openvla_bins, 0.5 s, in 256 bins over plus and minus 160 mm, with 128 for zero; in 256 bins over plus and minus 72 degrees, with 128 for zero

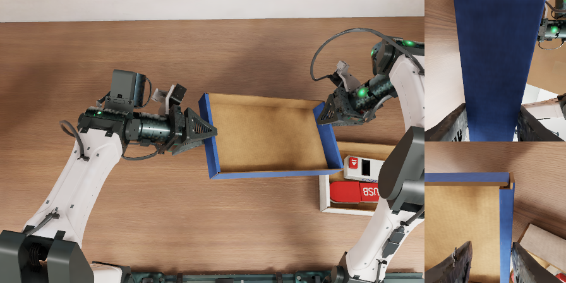R 279 -49 840, -48 40 78, 87 10 48, 35. L -12 -12 722, 89 11 45, 45 -39 -80, 43. Camera 886, -1 -35 -94

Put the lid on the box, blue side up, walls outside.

157 123 92 156 131 141 94 128 128 128 128 128 128 0
